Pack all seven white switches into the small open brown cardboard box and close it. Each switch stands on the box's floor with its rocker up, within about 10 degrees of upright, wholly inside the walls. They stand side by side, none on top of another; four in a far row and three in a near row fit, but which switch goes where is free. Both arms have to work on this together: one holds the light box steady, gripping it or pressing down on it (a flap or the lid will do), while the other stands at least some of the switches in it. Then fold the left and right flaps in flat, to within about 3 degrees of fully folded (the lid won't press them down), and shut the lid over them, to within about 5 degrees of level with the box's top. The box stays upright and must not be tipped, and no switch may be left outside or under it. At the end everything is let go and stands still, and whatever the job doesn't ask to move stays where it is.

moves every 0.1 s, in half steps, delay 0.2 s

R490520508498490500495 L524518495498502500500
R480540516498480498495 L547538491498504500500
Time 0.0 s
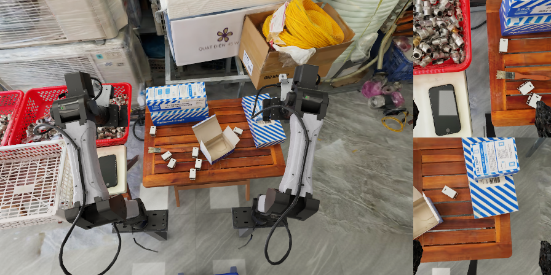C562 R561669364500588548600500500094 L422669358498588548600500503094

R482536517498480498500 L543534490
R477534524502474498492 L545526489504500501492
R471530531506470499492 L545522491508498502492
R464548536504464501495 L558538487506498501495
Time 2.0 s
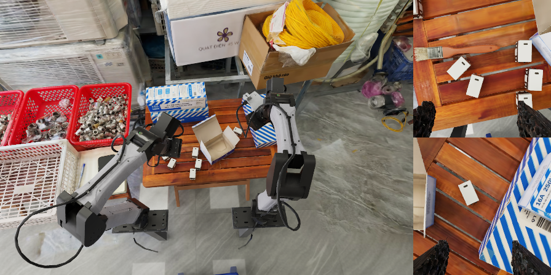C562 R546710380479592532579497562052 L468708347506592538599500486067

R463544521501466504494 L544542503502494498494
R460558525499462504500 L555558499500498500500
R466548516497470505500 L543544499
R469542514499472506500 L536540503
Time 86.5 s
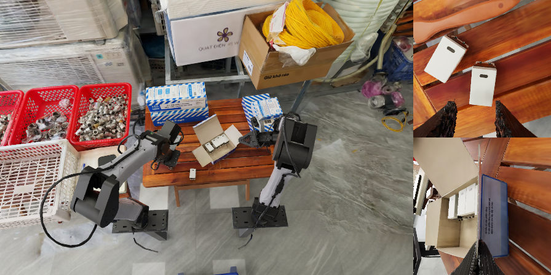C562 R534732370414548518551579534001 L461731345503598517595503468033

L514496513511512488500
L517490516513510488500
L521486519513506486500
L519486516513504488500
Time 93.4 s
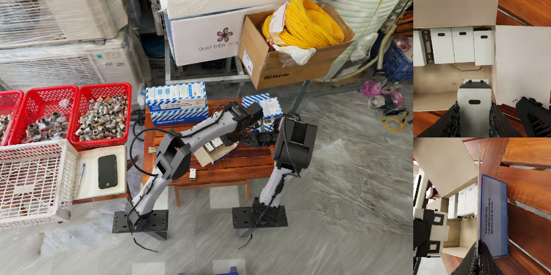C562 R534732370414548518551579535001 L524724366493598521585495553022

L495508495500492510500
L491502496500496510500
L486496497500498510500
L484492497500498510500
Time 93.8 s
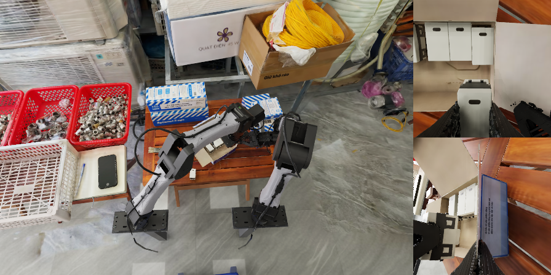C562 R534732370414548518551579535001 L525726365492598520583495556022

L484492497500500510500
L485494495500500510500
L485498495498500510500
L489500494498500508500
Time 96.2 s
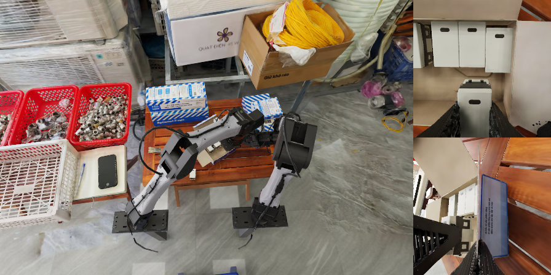C562 R534732370414548518551578535001 L522733364485597518583502556022

L505516503
L504520503
L504514503
L504514503
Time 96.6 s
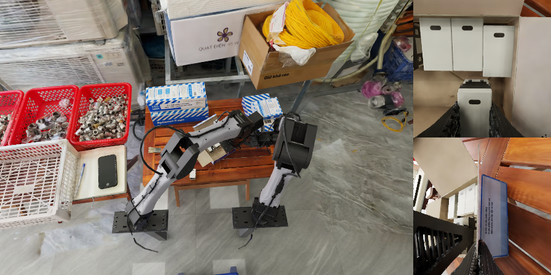C562 R534732370414548518551578535001 L523736364486597519583500556022

L502516500
L502520500
L502516500
L502512500
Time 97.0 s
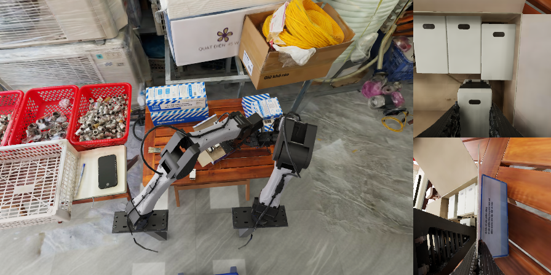C562 R534732370414548518551578535001 L523738365487597519583500556022

L500510500
L500508500
L498506500
L498506500
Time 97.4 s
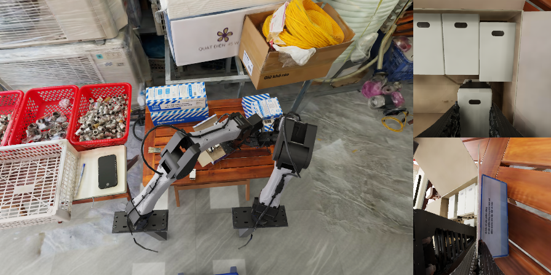C562 R534732370414548518551578535001 L523739365488597520583499556022

L498506500
L498506500
L498504500
hold
hold
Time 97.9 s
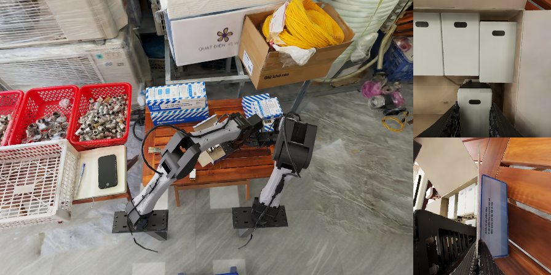C562 R534732370414548518551578535001 L523740365487597520583499556022

hold
hold
L500500500500500500514
L500500500500500500511
L500500500500500500507
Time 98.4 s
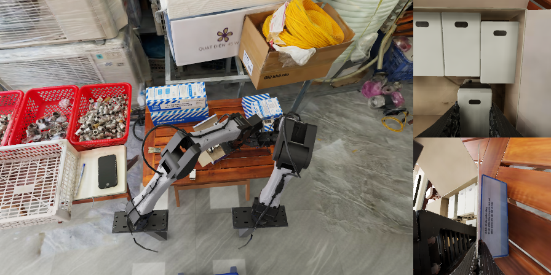C562 R534732370414548518551578535001 L523740365487597520583499556029

hold
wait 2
L498496500500500500504
L495490497
L495482497
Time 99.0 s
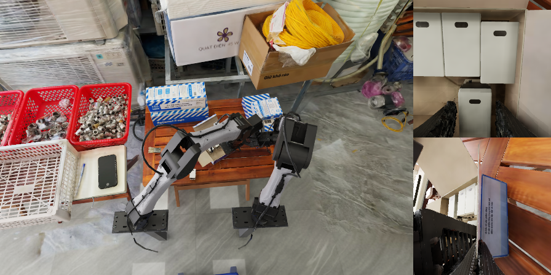C562 R534732370414548518551578535001 L523740365487597520583499556034

L496472497
L494450501
L489430502
L472428498500516498500
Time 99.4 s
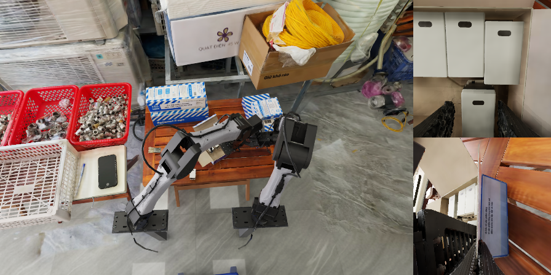C562 R534732370414548518551578535001 L523740364486597519583500556036

L452432496503530496500
L433440490503544496500
L432440502506550493500
L442442515507556487500
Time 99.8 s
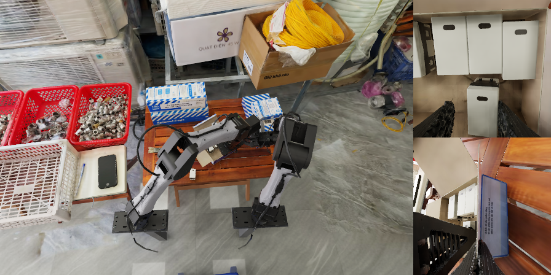C562 R534732370414548518551578535001 L516737360484597517587506548036

L448448516507558485500
L451454510507560485507
L454454507507562485507
L450460504505562487507
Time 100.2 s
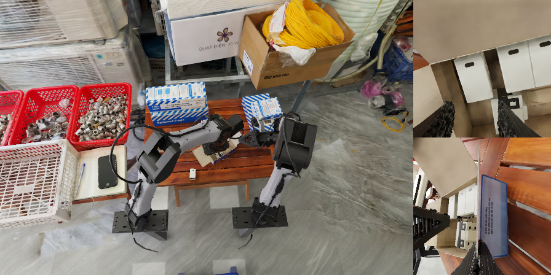C562 R534732370414548518551578535001 L503734360489597521596505527039

L450462504505562487500
L450464504502564488506
L447466499502564488500
L449466498504564489506
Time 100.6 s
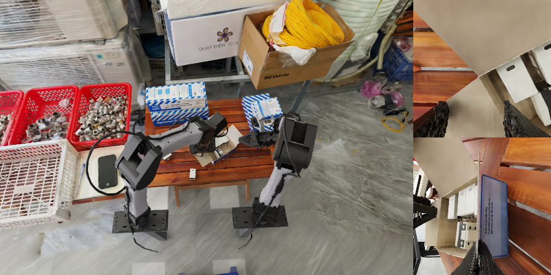C562 R534732370414548518551578535001 L491733359495598522600504502047

L455464499505566485500
L453464499507566487505
L451468498505566487500
L450472494504566489506
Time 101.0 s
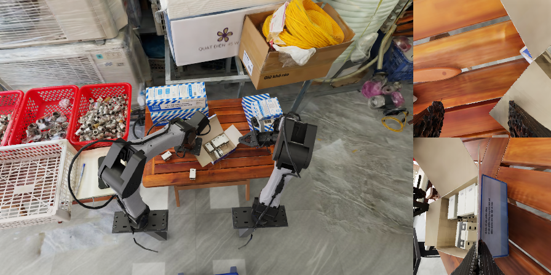C562 R534732370414548518551578535001 L478732358501598520596504474055

L454472497507568487505
L458472497507568485500
L465472499509564484500
L480472500509554484500
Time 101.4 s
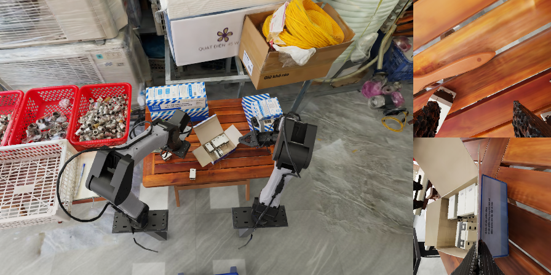C562 R534732370414548518551578535001 L467732356505599516588503453060

L488476500509548486500
L494478501509544486500
L494480499509538486500
L498478500509532486500
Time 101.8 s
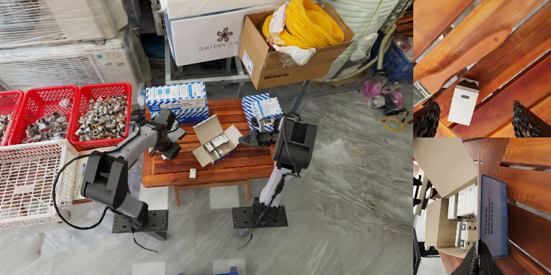C562 R534732370414548518551578535001 L460733356509599513577501437060

L502476502511528484500
L507474504511522484500
L507476504511520486500
L507478506511520486500
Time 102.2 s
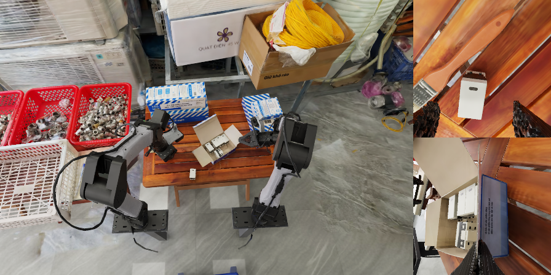C562 R534732370414548518551578535001 L457734355511599511570500429060

L505480507511520486500
L507478507511516484500
L514476511511514484500
L518474512511512484500
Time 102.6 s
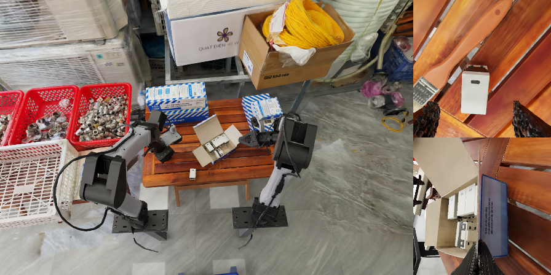C562 R534732370414548518551578535001 L455735354512599510566500425060

L518474512511510484500
L518474512511508486500
L518474512511506486500
L516476509511504488500
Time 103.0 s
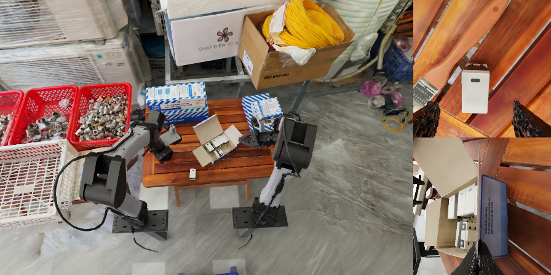C562 R534732370414548518551578535001 L455735354513599510564499423060

L513480509508502491500
L507490506503502495500
L502498502
L500500502
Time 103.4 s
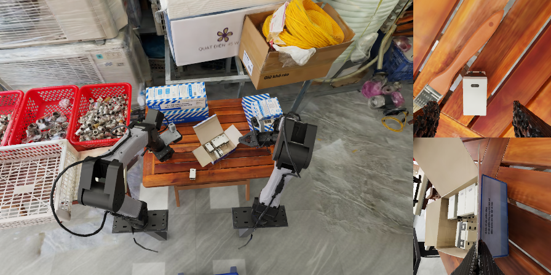C562 R534732370414548518551578535001 L457732355519597514563499422060

hold
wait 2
L499520504
L499538506
L497552504
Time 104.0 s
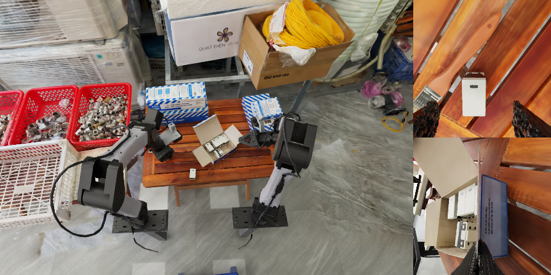C562 R534732370414548518551578535001 L458732356520597515562500422060

L496564497
L496554497
L498538500
L498526500
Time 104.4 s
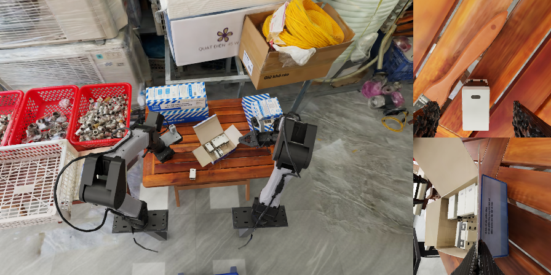C562 R534732370414548518551578535001 L458738356520597515562499422060

L497520495
L496520491
L494522489493498503500
L494522489493498503500
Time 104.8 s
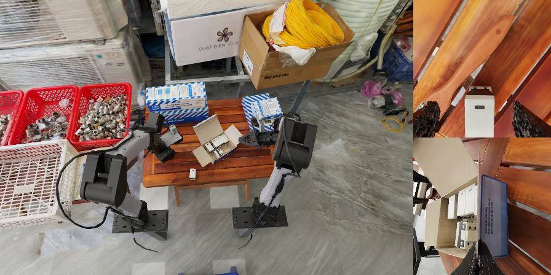C562 R534732370414548518551578535001 L458738358520596517562501422060

L494518489493500503500
L495510493498500502460
L498504498500500502460
L498502500500500502474
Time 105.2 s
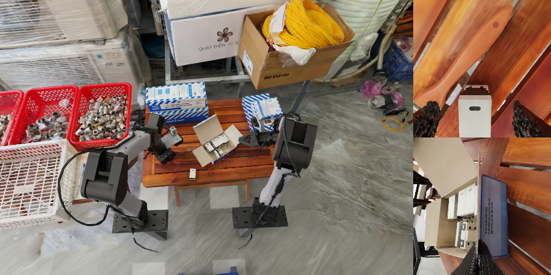C562 R534732370414548518551578535001 L458741356520597514562499422041

L498500500500500500493
L498500500500500500494
L498500500500500500494
L504478501500494500504
